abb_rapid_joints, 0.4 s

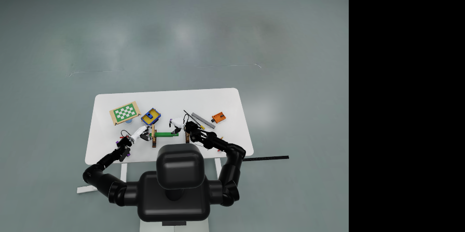R joints 59 -19 25 89 -80 19 -37, 424 16 132, -19 72 -67, 97 23 -4, 42, tips -45 118 186, -46 179 203, -49 123 148, -68 130 138, -88 137 128. L joints -31 35 -26 -75 63 6 -13, 422 139 80, 0 -97 -26, 100 0 0, 42, tips 36 105 189, 38 183 200, 43 125 148, 65 130 140, 85 134 133. Camera -90 -7 1309, 47 0 -88, -1 -100 0
T_ROB_R: MoveAbsJ [59.5,-19.5,24.9,88.8,-79.7,19.3,-36.8], vmax, fine, tool0;
T_ROB_R: g_MoveTo 42.3;
T_ROB_R: Set_thumb [-44.7,117.8,185.6];
T_ROB_R: Set_index [-45.6,178.8,203.1];
T_ROB_R: Set_middle [-49.2,123.4,148.5];
T_ROB_R: Set_ring [-68.3,130.0,137.7];
T_ROB_R: Set_little [-87.5,136.8,127.8];
T_ROB_L: MoveAbsJ [-30.6,35.2,-25.7,-74.5,62.9,6.5,-13.1], vmax, fine, tool0;
T_ROB_L: g_MoveTo 42.4;
T_ROB_L: Set_thumb [35.7,105.1,189.1];
T_ROB_L: Set_index [38.3,183.0,200.3];
T_ROB_L: Set_middle [43.3,125.0,147.6];
T_ROB_L: Set_ring [64.6,130.2,140.5];
T_ROB_L: Set_little [85.4,134.2,133.0];

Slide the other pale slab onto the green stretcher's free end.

T_ROB_R: MoveAbsJ [57.7,-36.9,29.7,97.2,-71.8,20.1,-31.5], vmax, fine, tool0;
T_ROB_R: g_MoveTo 54.4;
T_ROB_R: Set_thumb [-44.7,117.0,185.9];
T_ROB_R: Set_index [-45.0,181.2,202.9];
T_ROB_L: g_MoveTo 0.0;
T_ROB_L: Set_thumb [35.7,104.5,189.1];
T_ROB_L: Set_index [38.3,183.7,200.3];
